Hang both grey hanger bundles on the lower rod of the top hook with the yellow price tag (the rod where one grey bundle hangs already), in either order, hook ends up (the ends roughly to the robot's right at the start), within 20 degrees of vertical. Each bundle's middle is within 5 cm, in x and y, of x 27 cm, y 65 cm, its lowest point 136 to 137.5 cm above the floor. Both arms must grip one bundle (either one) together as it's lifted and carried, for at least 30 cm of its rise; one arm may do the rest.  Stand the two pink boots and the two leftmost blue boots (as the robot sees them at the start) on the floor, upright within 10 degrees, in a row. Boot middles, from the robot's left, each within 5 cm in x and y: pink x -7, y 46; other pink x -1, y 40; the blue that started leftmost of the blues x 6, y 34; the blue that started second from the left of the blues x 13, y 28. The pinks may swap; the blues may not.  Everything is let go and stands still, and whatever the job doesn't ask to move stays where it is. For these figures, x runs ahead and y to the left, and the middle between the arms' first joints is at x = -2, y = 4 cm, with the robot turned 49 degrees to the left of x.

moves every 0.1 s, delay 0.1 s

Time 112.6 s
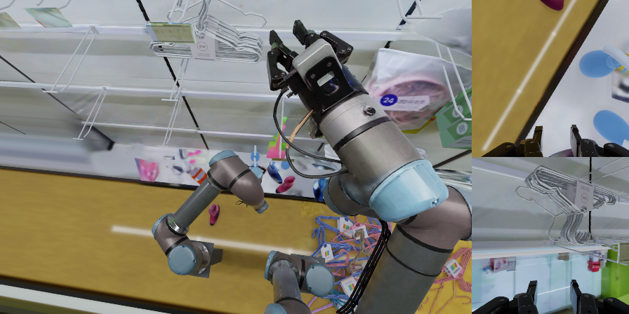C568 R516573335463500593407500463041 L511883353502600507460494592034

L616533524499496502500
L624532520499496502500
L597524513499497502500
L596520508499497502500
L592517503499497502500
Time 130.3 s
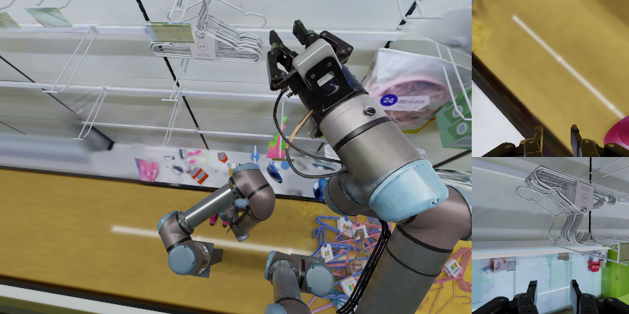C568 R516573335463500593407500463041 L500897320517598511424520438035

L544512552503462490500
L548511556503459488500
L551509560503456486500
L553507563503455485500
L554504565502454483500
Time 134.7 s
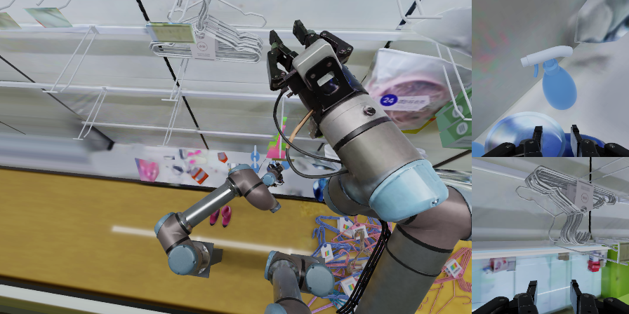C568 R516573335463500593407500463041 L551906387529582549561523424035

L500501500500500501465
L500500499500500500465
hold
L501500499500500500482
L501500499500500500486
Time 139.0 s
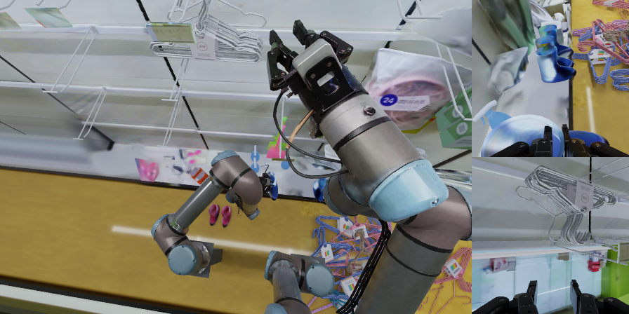C568 R516573335463500593407500463041 L532866344564576511492521403013

L419597436504522509490
L438571450503517507490
L421582432503521507490
L438561446502516505490
L423569429502520505490
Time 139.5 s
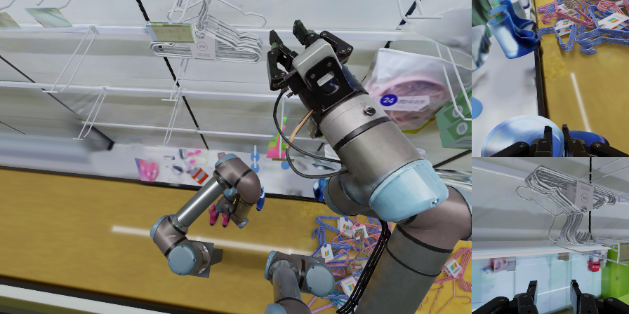C568 R516573335463500593407500463041 L510891327559581502471523407013

L415569419502522505490
L431554432502518504490
L432548431501518503490
L447535444501514502490
L462524459500510501490
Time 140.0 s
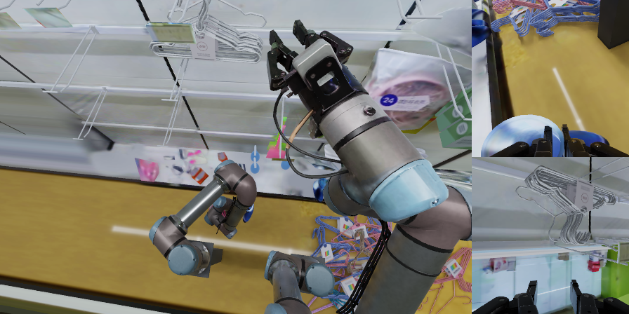C568 R516573335463500593407500463041 L489908308555583493453524415013

L475515473500506501490
L486508484500503500490
L492505491
L495503495
L497502497
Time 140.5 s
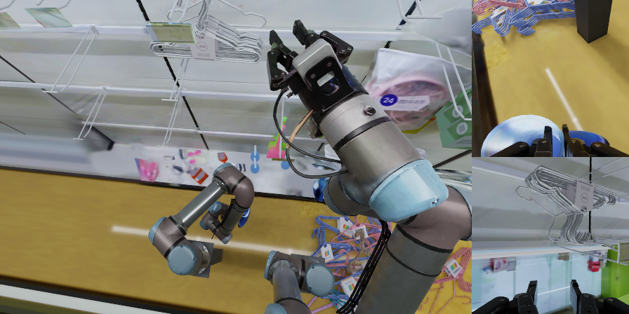C568 R516573335463500593407500463041 L484911302554584491449524418013

L498501498
hold
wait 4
L498505501
L495510501
L493516502
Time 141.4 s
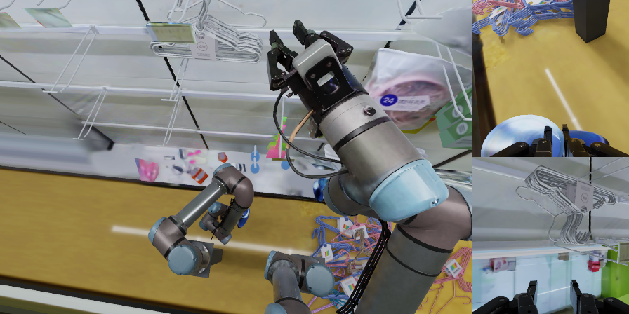C568 R516573335463500593407500463041 L483912301554583491449524418013

L490519501
L491518501
L491518501
L491519501
L490520501
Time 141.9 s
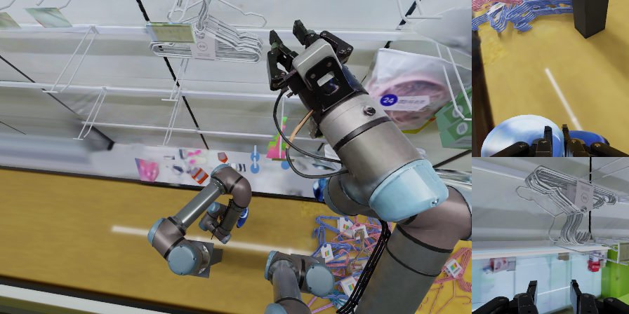C568 R516573335463500593407500463041 L480917301554583491449524418013

L489521501
L489522501
L489523501
L491518501
L491518501
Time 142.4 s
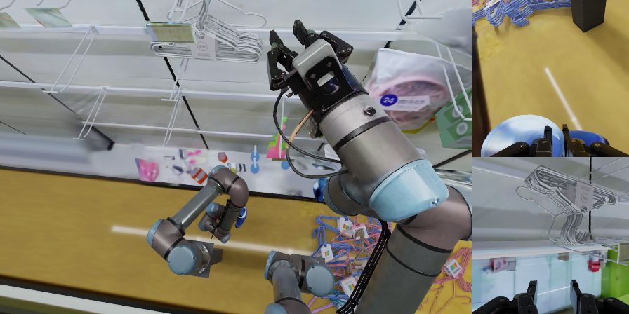C568 R516573335463500593407500463041 L477924302554583491449524418013

L491519501
L490520501
L490522501
L489522501
L490521501
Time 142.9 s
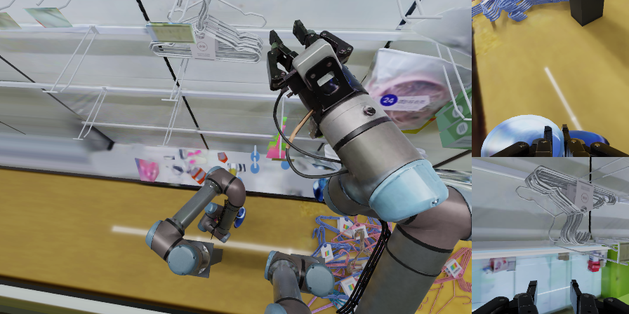C568 R516573335463500593407500463041 L474929302554583491449524418013

L492522501
L494522501
L496519500
L498514500500500501516
L499509500500500501516
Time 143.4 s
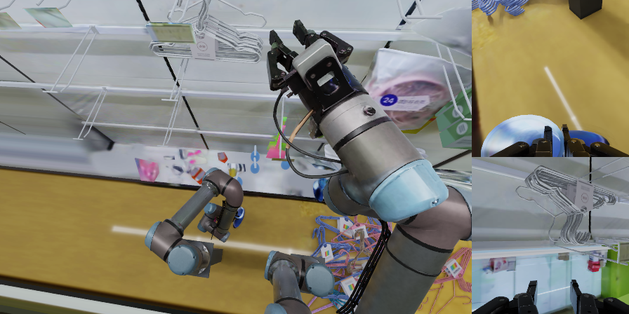C568 R516573335463500593407500463041 L472935303554583491449524418013

L499505500500500500516
L499503500500500500516
L499502500500500500505
hold
hold
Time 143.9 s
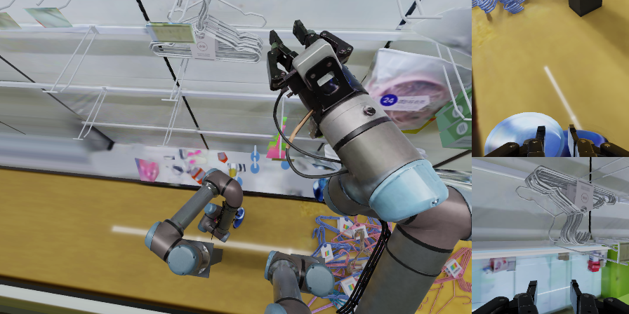C568 R516573335463500593407500463041 L472937303554584491449524418028

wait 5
L501488500
L502477501500501500500
L511458508503506501500
L519443516506510501500
L530434526511517502500
L539429534514521502500
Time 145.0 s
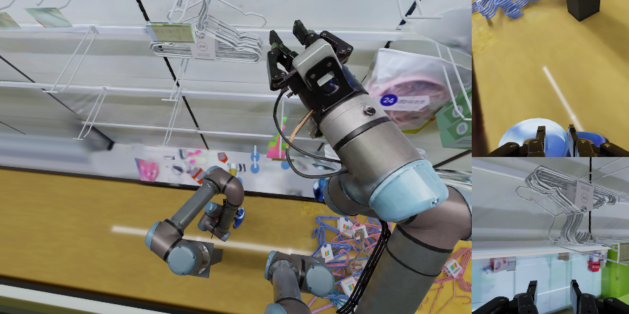C568 R516573335463500593407500463041 L474929304553584490445525420028

L545428539516525503500
L536444531513520502500
L538444532514521502500
L539443533514522502505
L544438537516524502505
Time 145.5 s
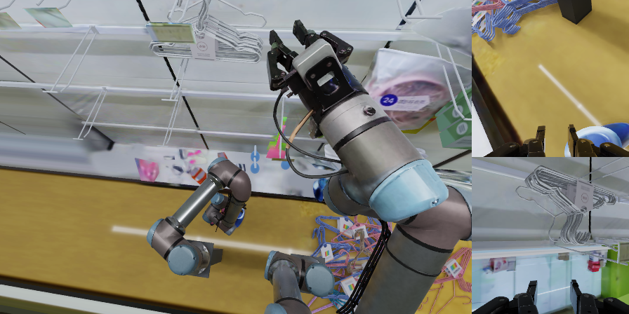C568 R516573335463500593407500463041 L485910314549586491429534438028

L547433541517526503507
L537448532513520502506
L538446532514521502500
L533453528512518502500
L531456527511517502500
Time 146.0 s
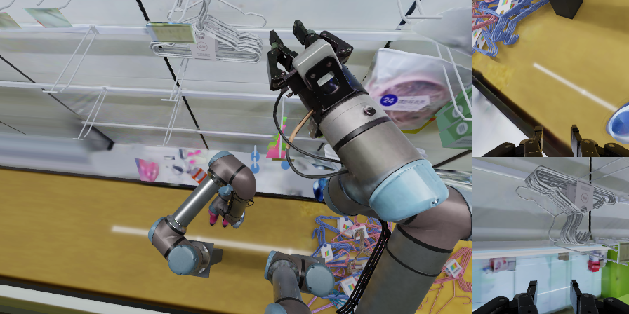C568 R516573335463500593407500463041 L498893324546589493417540462035

L523467520508513502500
L516478513506508501500
L509487507503505501500
L505493504
L502496502
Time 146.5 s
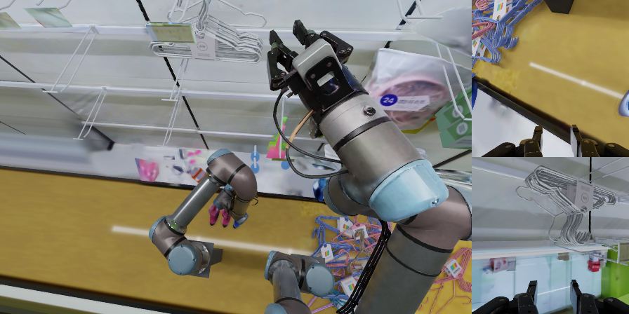C568 R516573335463500593407500463041 L504884330544590495412541476035

L501498501
hold
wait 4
L503502502501501500500
L511506507503504500500
L524512514507509500500
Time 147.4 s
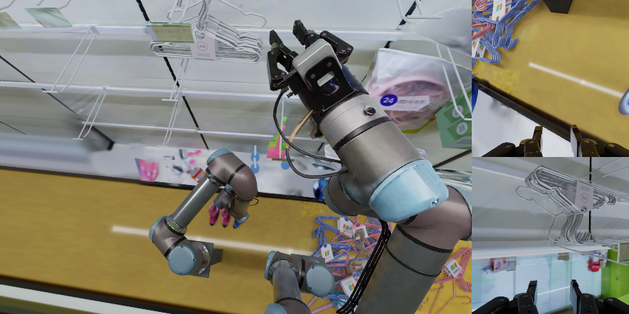C568 R516573335463500593407500463041 L505883330543590495412541478035

L540520523512516500500
L558527531516523501500
L576532538521529501500
L594534542525535502500
L610534543528539502500
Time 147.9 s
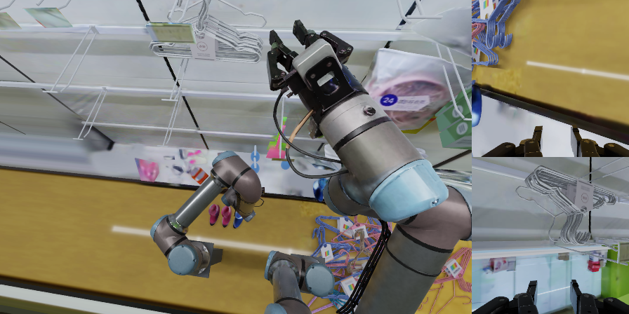C568 R516573335463500593407500463041 L521890339543590500410543503035

L624532542531543503500
L599523531524534503500
L607519527526536503500
L615515521527538503500
L630511517530542504500
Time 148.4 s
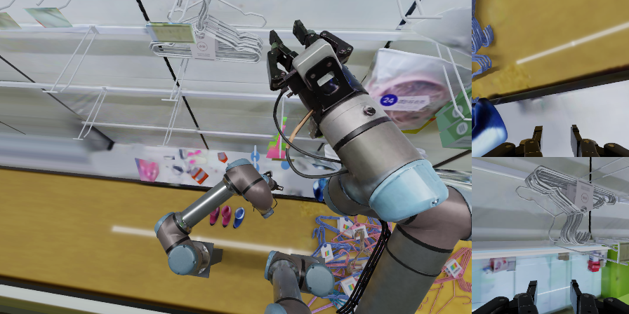C568 R516573335463500593407500463041 L554897350542590509419533549035

L605507511524534503500
L611503505526535504500
L614497499527535504500
L621493493529538505500
L624488486530538505500
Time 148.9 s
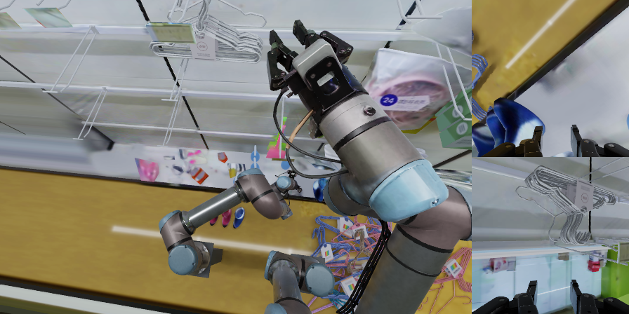C568 R516573335463500593407500463041 L589898352544588518444511582035

L619484481529537505500
L608482477526533505500
L592482476523529504500
L573484478519523504500
L553488482514517503500
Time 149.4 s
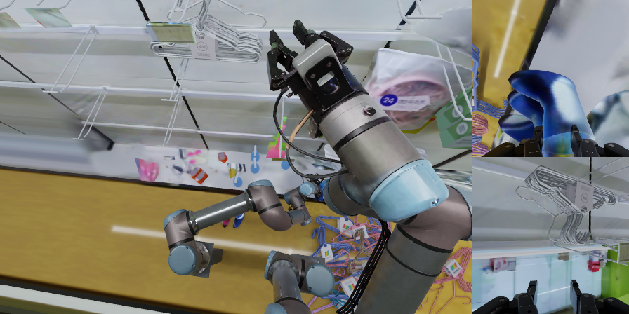C568 R516573335463500593407500463041 L622893346548584525477484596035

L533492488509511502500
L518496492505506501500
L509499496502503501500
L504501498
L501502499
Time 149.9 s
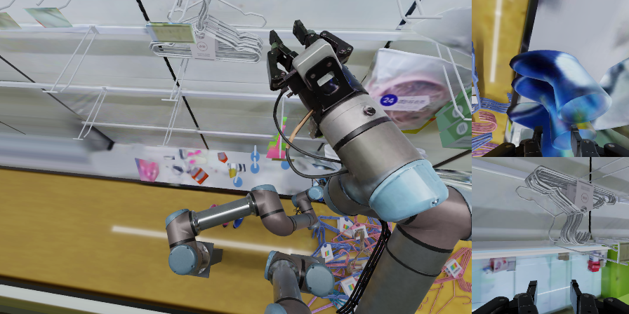C568 R516573335463500593407500463041 L630891343550582527486477596035

L500502499
L499502500
hold
hold
hold
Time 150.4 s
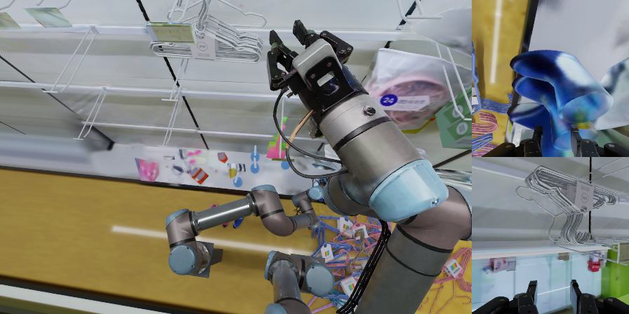C568 R516573335463500593407500463041 L630891343549583527486477596035

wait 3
L499505503
L498510506
L497515509500501500500
L497513508
L498515508
L500517508
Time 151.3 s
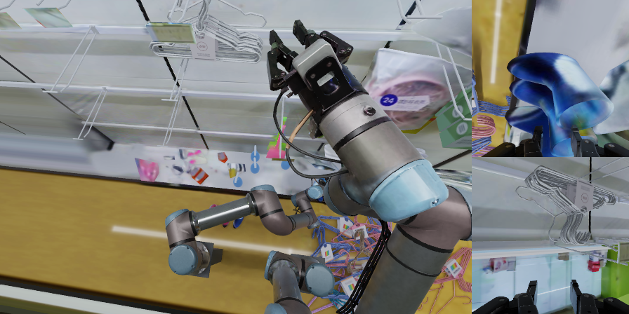C568 R516573335463500593407500463041 L629895345549583527487477596035

L502519509
L504520510500501500500
L504521510
L504517508
L506517507
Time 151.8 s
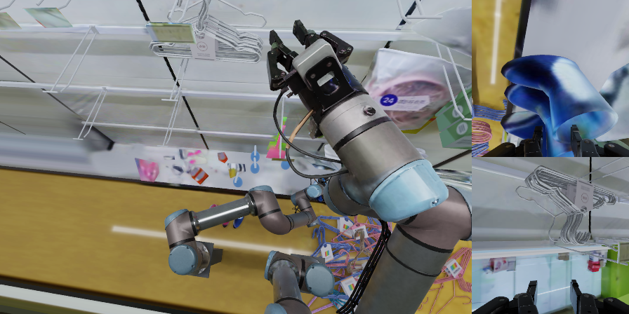C568 R516573335463500593407500463041 L630900348550583526487477596035

L508518507
L510519506
L508515505
L506510503
L503505502
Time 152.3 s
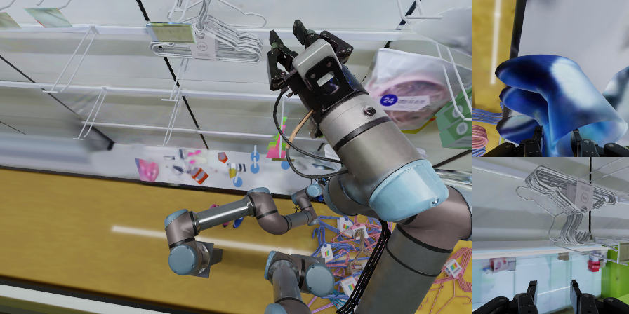C568 R516573335463500593407500463041 L633905349550583526487477596035

L501502501500500500466
L500501500500500500466
L500500500500500500466
hold
L499499499500500500483
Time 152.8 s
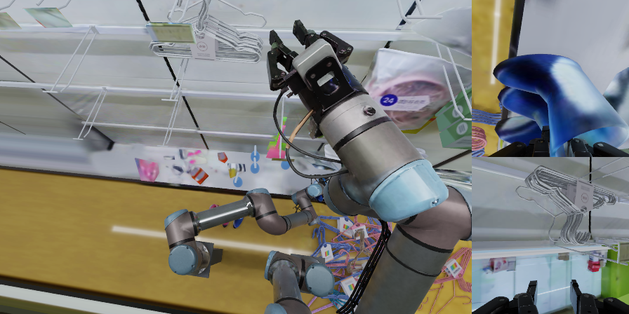C568 R516573335463500593407500463041 L633906350550583526488477596015

L499499500500500500485
L499499500500500500485
L500498500500500500485
hold
hold
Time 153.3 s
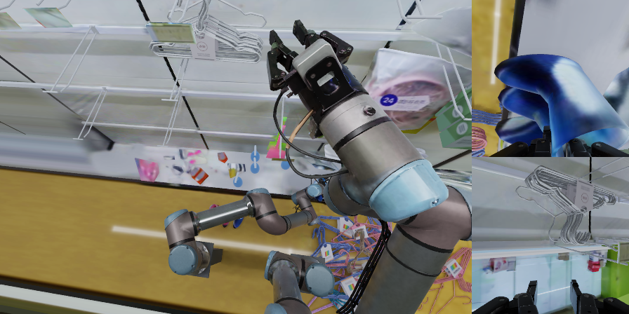C568 R516573335463500593407500463041 L633906349550583526488477596014

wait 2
L498492499
L496485498
L489471491500504499490
L484458485500507497490
L477448475500512496490
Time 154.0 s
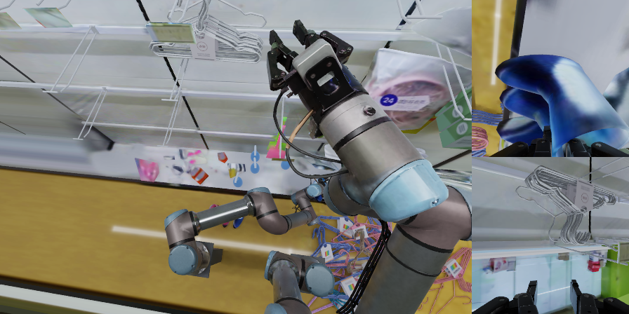C568 R516573335463500593407500463041 L631904349550583526488477597014

L471442468499515495490
L467438462499517494490
L465436459499519494490
L464435457499520494490
L463435456499520494490
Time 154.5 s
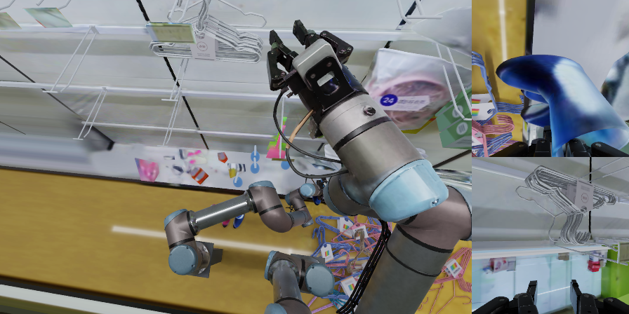C568 R516573335463500593407500463041 L622886338557580515504478598014

L463435456499520493490
L463436455498520493490
L463436456498520493490
L464437456498521494490
L468444461499518494490
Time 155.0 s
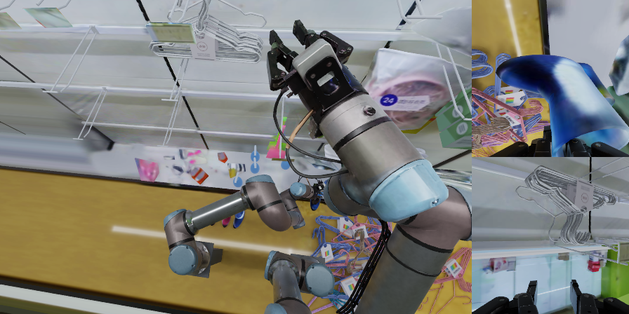C568 R516573335463500593407500463041 L610867325564577501523479595014

L473451467499516495490
L481466477500511496490
L489477485500507497490
L494487492500504498490
L498492496
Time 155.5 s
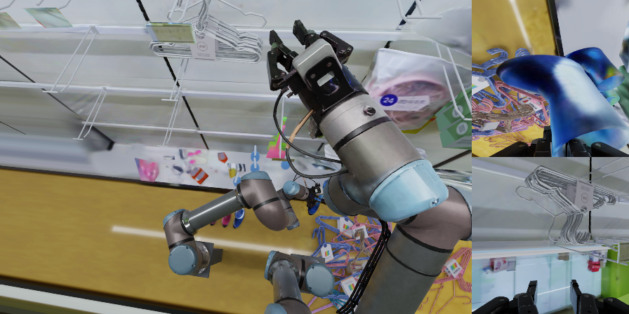C568 R516573335463500593407500463041 L603856317567574492535479591014

L500495499
L501497500
L501497500
hold
hold
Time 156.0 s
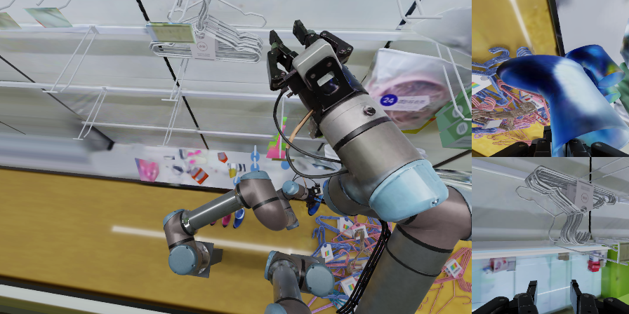C568 R516573335463500593407500463041 L603855316567574491535479591014

hold
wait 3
L495509500
L481530500501499501490
L458561499501499502490
L427597496502499504490
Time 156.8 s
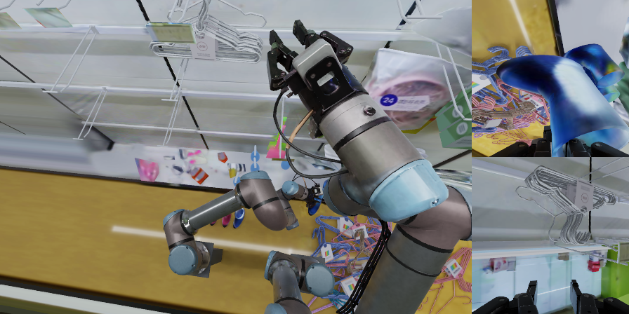C568 R516573335463500593407500463041 L601858316567574492535478591014

L434585496502499503490
L410604491502499504490
L429578491502499503490
L402596484502499504490
L422573486502500503490
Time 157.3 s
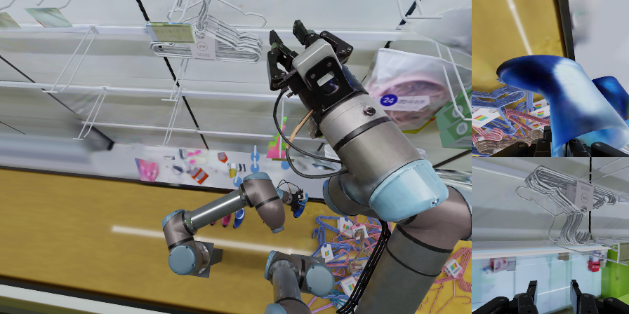C568 R516573335463500593407500463041 L579885315565576494535477591014

L393588478502500504490
L415567482501500503490
L387578473502500504490
L411558478501499503490
L388564468502499504490
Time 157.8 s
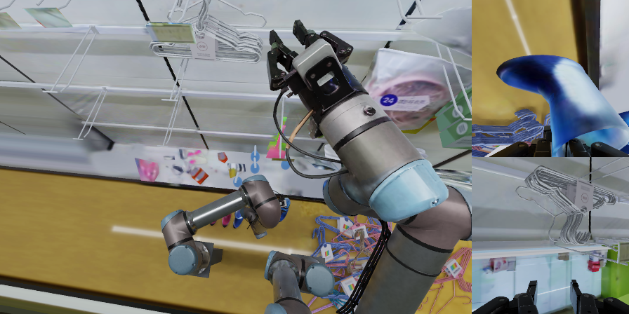C568 R516573335463500593407500463041 L551908309563578496535477591014

L413547475501499503490
L396549467502500504490
L389545463502500504490
L410535469501500503490
L414529469501500503490
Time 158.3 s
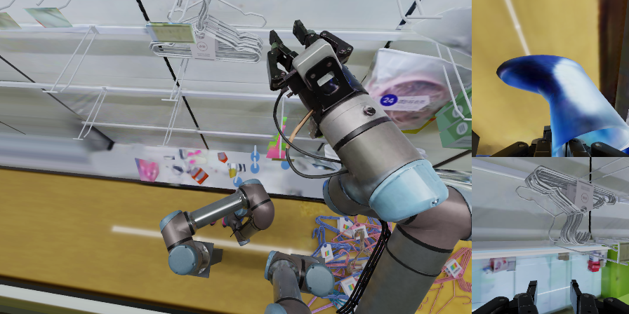C568 R516573335463500593407500463041 L521923301560580497535476590014

L433520475
L453513482
L470508488
L483505493
L490503496
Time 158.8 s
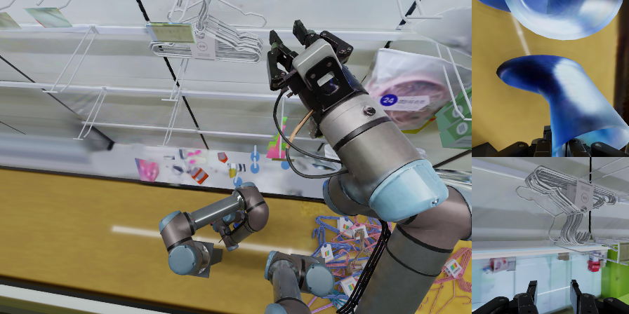C568 R516573335463500593407500463041 L506927296559581498536476590014

L495502498
L498501499
hold
L502500501
L503499501
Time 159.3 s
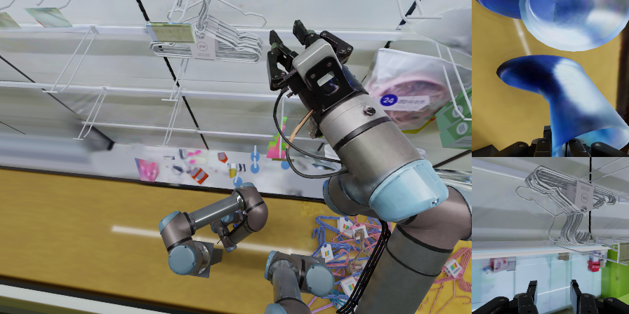C568 R516573335463500593407500463041 L504928294558581498536477590014

L503499501
L503499501
L503499501
L502499501
hold
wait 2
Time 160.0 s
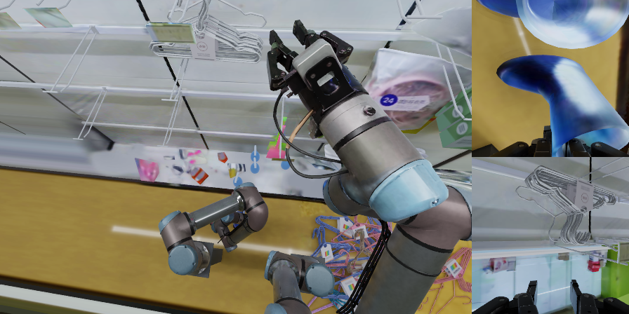C568 R516573335463500593407500463041 L504927295558581498536477590014

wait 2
L496504503
L492507506
L487510508
L486511507
L485513508
L485514508
L485516509
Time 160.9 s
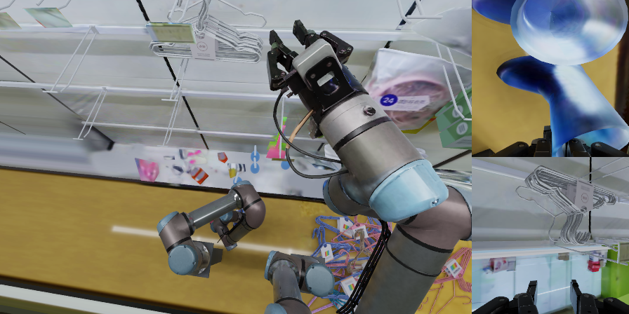C568 R516573335463500593407500463041 L502930297559581498536476590014

L485516509
L488518506
L491519504
L494515501500500501515
L496511500500500501515
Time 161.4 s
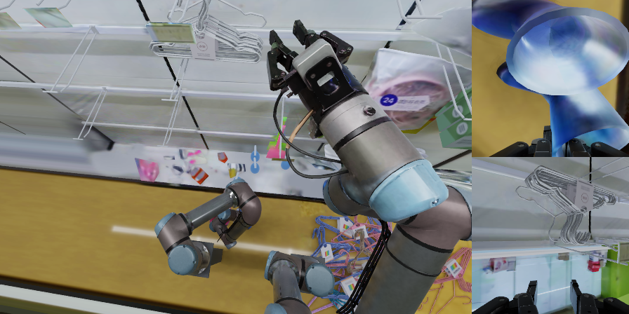C568 R516573335463500593407500463041 L498935300559581498536476590014

L497507499500500501515
L498504499500500500515
L498503499500500500506
L498502499
L498501499
